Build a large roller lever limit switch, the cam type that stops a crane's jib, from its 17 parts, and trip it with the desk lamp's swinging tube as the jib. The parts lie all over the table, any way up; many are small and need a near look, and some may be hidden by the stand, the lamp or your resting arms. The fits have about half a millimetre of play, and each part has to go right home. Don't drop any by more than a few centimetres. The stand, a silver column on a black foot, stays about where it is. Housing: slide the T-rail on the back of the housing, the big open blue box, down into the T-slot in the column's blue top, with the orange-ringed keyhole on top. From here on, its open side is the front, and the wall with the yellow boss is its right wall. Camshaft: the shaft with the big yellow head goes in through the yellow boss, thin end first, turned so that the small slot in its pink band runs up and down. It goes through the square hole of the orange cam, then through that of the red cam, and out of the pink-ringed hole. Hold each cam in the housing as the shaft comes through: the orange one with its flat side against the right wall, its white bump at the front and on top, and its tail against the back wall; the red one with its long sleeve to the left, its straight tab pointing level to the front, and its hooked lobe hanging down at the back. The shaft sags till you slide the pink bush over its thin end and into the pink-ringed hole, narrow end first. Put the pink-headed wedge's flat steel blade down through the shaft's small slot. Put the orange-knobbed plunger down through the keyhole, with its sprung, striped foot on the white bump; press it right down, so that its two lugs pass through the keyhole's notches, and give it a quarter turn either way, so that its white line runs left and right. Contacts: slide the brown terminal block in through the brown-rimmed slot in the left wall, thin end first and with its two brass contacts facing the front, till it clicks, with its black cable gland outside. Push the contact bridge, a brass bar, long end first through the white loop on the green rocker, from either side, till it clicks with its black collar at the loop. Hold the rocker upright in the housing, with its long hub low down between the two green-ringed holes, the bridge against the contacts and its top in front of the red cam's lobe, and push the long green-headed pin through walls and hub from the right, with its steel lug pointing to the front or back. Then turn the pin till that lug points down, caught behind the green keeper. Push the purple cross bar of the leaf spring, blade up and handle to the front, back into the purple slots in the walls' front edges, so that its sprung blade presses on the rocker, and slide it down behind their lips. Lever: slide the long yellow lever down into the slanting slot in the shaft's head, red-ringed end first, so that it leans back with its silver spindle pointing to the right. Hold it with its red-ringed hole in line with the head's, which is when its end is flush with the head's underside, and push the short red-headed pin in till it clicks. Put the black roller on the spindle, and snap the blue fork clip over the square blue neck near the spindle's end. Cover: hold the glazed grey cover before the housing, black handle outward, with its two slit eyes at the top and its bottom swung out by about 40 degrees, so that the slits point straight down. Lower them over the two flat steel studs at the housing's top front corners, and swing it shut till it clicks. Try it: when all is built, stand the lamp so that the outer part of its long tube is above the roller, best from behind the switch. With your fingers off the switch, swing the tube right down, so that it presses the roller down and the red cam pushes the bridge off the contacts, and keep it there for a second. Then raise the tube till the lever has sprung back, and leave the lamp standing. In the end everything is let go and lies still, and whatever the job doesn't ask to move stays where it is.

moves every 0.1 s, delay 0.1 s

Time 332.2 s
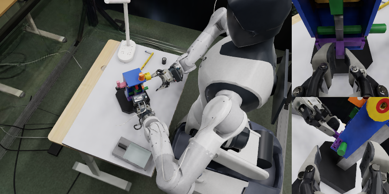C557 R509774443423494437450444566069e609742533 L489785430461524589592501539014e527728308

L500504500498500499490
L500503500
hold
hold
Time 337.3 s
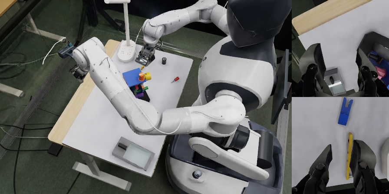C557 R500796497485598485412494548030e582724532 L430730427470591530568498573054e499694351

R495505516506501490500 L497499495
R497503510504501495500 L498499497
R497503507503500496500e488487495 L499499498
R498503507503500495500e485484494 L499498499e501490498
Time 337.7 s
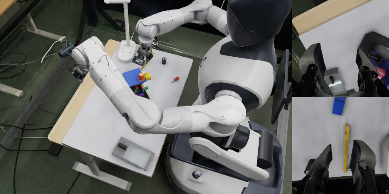C557 R499797501494599490412500548030e576723529 L430730426469591528568500574054e500691351

R497502510504500495500 L499498499e502488498
R498502509503501496500 L497498495
R498502507502501496500 L498499496
R498502506502500496500e487486493 L499499498
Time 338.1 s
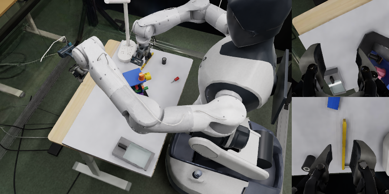C557 R498798504502600495413504549030e571718526 L429730426469591528568500574054e500688351

R498502506503500496500e486483492
R499501508504500497500 Le502489499
R499501504 Le502489499
L498499496
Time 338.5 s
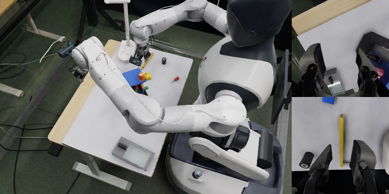C557 R498799506505600498413506550030e568715524 L430730427470591529567499574054e500687350

hold
hold
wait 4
R501509499499500500492
R501519498499500500492
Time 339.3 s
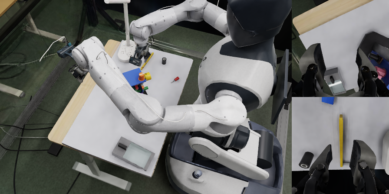C557 R497800506505600498413506550028e567716524 L429729426469591529567500574054e501685350

R503523499500500499494
R503522499
R502516499e497501497
R502513499e497498498
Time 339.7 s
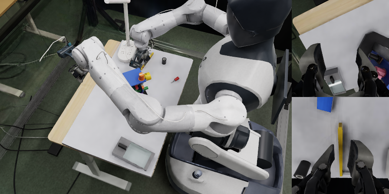C557 R498807506506600497413506549022e566718523 L429729426469591529567500574054e501685350

R501507502
R500505502
R499502500
hold
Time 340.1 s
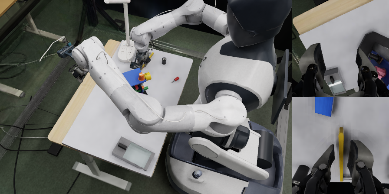C557 R498810506506600497413506549022e566718522 L429729426469591529567500574054e501685350

R500501500500500500478
R500501500500500500478
R500501500500500500488
R501501500500500500493
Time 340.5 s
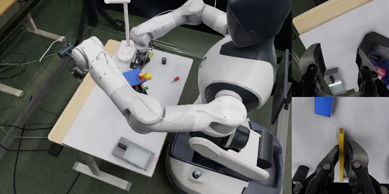C557 R498810506506600498413506549007e566718522 L429729426469591529567500574054e501685350

R501501500500500500493
R501501500500500500493
R501497500
R501493500
R500482500
R499474501
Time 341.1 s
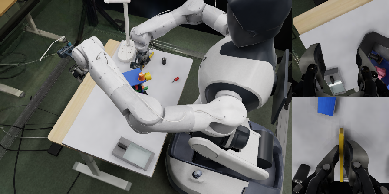C557 R499809505507600497413507549007e566718522 L429729426469591529567500574054e501685350

R497481501
R497492501
hold
hold
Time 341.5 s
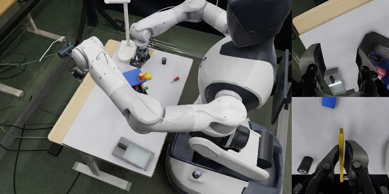C557 R498803506506600498413507549007e567715524 L429729426469591529567500574054e501685350

R502488490499499504493 L504499499504501496474
R503477480498497507493 L508498498507501493474
R503470474498495509493 L508498495509500491482
R502480484499497506493 L505499498506500494500
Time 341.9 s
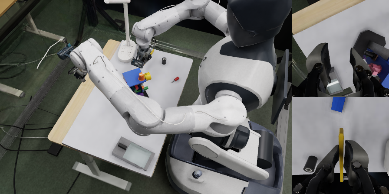C557 R499798501500600496412502547007e570713527 L432729426475590535568490573031e501686348

R502480484498497506493 L505500497506500495500
R502476480498496508493 L509499498508501493500e502499489
R502469474498495510493e513484509 L509498496510500491500e502499487
R501480484499496506493e507487505 L503499495505499495500
